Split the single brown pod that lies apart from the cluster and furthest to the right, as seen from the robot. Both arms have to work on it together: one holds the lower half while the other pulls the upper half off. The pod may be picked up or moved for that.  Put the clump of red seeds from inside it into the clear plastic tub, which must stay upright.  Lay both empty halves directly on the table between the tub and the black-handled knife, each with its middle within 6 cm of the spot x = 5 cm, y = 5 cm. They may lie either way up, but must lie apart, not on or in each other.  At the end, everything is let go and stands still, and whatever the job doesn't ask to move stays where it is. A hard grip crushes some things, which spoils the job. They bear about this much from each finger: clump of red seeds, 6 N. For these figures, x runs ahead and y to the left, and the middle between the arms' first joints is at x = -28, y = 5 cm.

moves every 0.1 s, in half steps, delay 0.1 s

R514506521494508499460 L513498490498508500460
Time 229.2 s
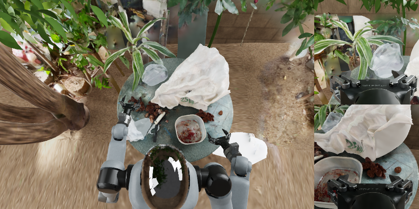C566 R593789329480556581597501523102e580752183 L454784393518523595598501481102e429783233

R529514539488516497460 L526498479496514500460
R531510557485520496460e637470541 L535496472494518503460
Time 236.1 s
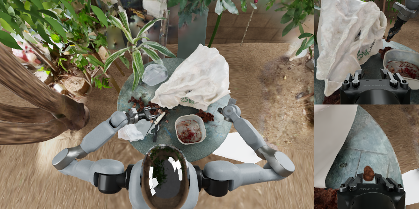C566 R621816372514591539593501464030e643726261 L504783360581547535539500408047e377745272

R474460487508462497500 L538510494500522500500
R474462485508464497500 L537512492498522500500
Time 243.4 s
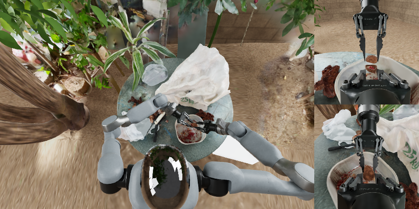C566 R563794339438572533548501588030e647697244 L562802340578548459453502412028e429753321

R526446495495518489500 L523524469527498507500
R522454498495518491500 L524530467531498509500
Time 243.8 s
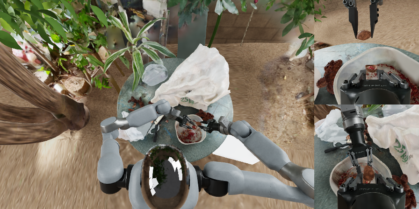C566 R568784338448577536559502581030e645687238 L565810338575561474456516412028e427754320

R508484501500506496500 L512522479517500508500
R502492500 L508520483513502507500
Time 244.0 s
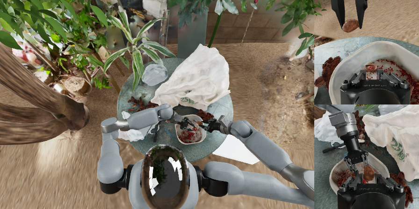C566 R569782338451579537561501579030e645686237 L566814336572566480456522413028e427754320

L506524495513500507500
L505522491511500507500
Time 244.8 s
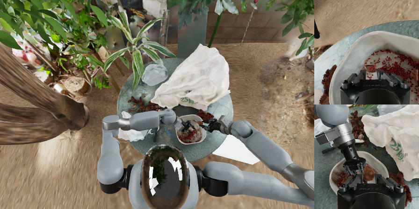C566 R570782338451579538562501579030e645684237 L567820335568572488435553446027e429749324

L499500494573578488500
L499498492573580488500
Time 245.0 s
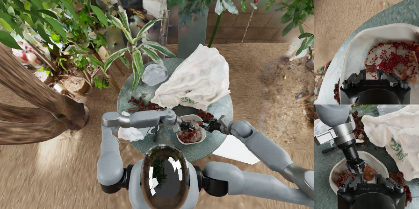C566 R570782338451579538562501579030e645684237 L567820335568572489427567484027e429744327

L499498494573578488500
L501498492571578488500e506468517
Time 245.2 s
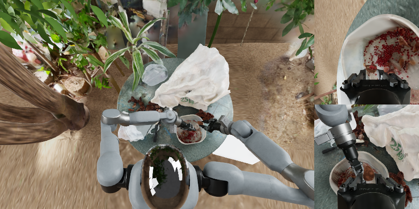C566 R570782338451579538562501579030e645684237 L567820335569572489432569525027e429739330

L501494488540546494500e503482510
L501490492508510499500
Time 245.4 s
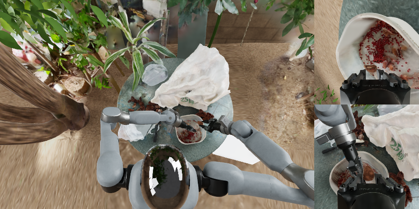C566 R570782338451579538562501579030e644683237 L566820335568572489444562555027e429736331

L501486494
L502486498
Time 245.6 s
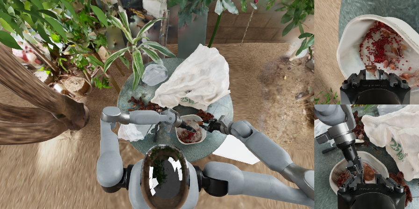C566 R570782338451579538562501579030e644683237 L566819334568572488445561558028e429735332

L504484500
L502484500
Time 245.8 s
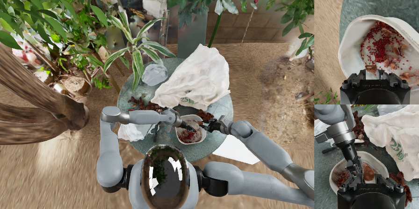C566 R570782338451579538562501579030e644683237 L566818334568572488445561558028e429735332

L502490498468468506500
Re499490508 L502494498435434511500
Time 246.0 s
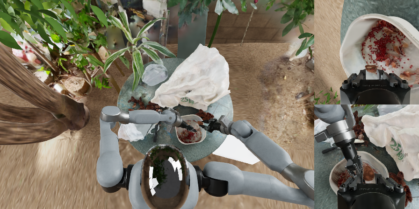C566 R570782338451579538562501579030e644683237 L567817334568572488442563552028e429735332

Re499490508 L502498498427422512500
L500500502427422512500
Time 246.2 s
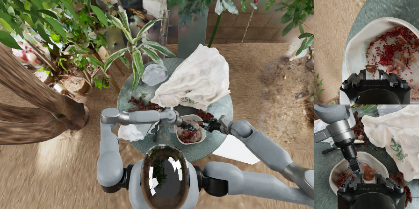C566 R570781338451578538562501579030e644683238 L567816333568572487432568527028e428738330

L502498498427424512500
L502500500427422514500
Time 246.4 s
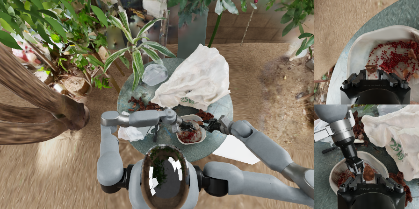C566 R570782338451579538562501579030e644682238 L567816334568572488427567486028e428743327

L502498500425422512500
L504496496425424512500
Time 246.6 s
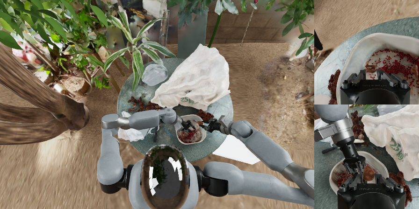C566 R570782338451579538562501579030e644682238 L567816334568572488437549440028e428749323

L502498500458456507500
L504496498490490499500e504518485
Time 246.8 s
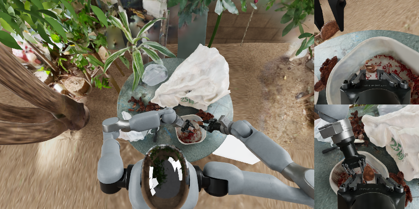C566 R570782338451579538562501579030e644682238 L567817334568573488453530417028e429754320

L502496498
L502496496
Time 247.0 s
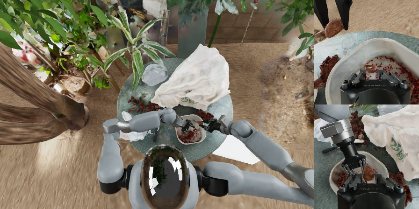C566 R570782338451579538562501579030e644682238 L567816335568572488455528415028e429756319

L502496498
L502498498
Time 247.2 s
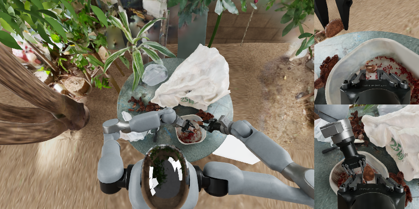C566 R570782338451579538562501579030e644682238 L567816335568572488455528415028e429756319

L502498498
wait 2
L486472500496496500500
L472448501494492499500
L474448505496492498500
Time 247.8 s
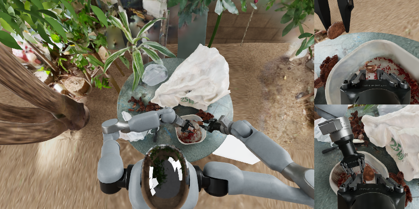C566 R570782338451579538562501579030e644682238 L565813334568572487456526414028e427755318

L466456502496492498500
L452456501494490497500
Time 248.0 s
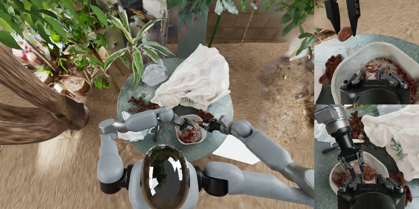C566 R570782338451579538562501579030e644682238 L562808335569571488459525412028e423754318

L440456505492488497500
L438466501492490497500
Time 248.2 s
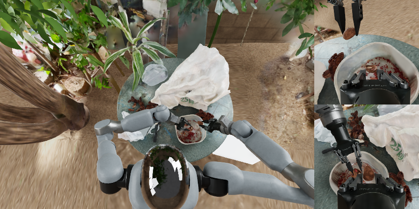C566 R570782338451579538562501579030e644682238 L558805336570570489462524410028e419753317

L434476501492490497500
L432482502492488497500
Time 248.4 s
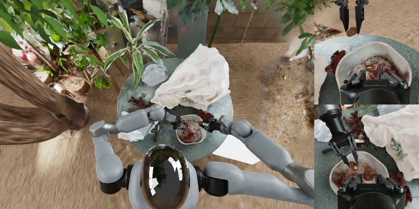C566 R570782338451579538562501579030e644682238 L552801336571569489466521408028e413752314

L432488502492488497500
L430496504492490497500
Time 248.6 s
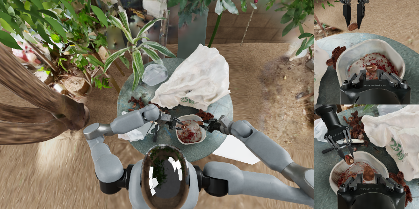C566 R570782338451579538562501579030e644682238 L542799336573568490471517406028e404751309

L430500506492490497500
L432512506492488497500
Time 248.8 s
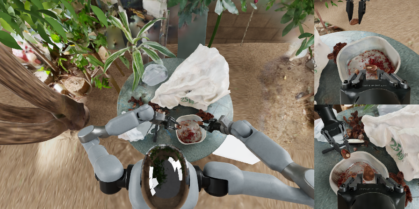C566 R570782338451579538562501579030e644682238 L537799337574567491474515405028e400750306

L434522503492488497500
L434530503490488497500e453480459
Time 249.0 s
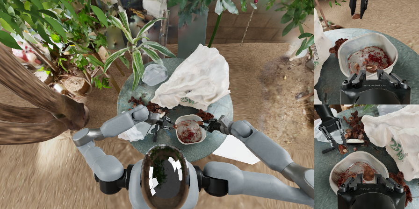C566 R570782338451579538562501579030e644682238 L528800337575565492479512403028e393748300

L453544507490488497500
Re499490506 L465564510490486499500
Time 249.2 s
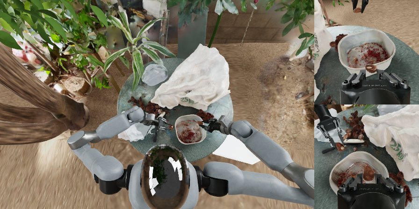C566 R570782338451579538562501579030e644682238 L522803338577564493483509402028e389747296

Re499490508 L476564503490488499500
L487564506492490499500
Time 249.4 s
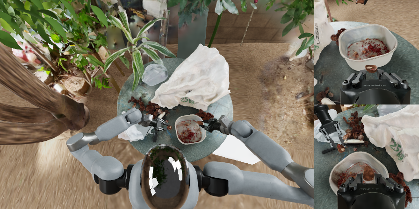C566 R570782338451579538562501579030e644681238 L519809338577563494487505401028e387747293

L499568506494492499500
R477502496498504496500 L504566504494494499500
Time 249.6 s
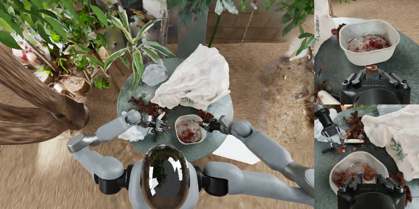C566 R570782338451579538562501579030e644681239 L519815339578562494490503401028e388749292

R455506493495510494500 L505556506496494500500
R426504486496510496500 L505538506
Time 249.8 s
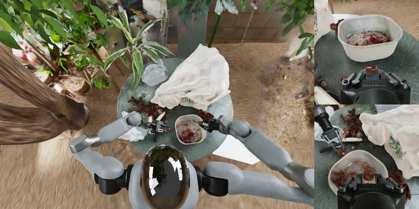C566 R568783338455581538565500576030e645683239 L520821339579562495492501400028e390752291

R420506485496512496500 L504524502
R420502487496510498500 L502516502498498500500
